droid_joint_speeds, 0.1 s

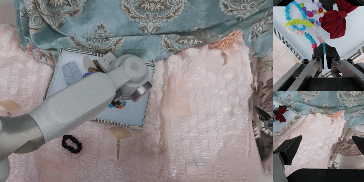R joints -105 43 56 127 46 -35 -7, 413 -326 260, 77 22 -59, 28 -96 1, 98. L joints -2 -73 61 -71 -144 -4 -72, 544 50 64, 21 6 -97, 56 -83 7, 8. Camera 120 58 1055, 41 -5 -91, -13 -99 0

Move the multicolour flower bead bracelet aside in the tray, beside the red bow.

[0.00, 0.00, 0.00, 0.00, 0.00, 0.00, 0.00, 0.00, 0.09, -0.15, 0.05, 0.01, 0.06, -0.14, 0.02, 1.00]
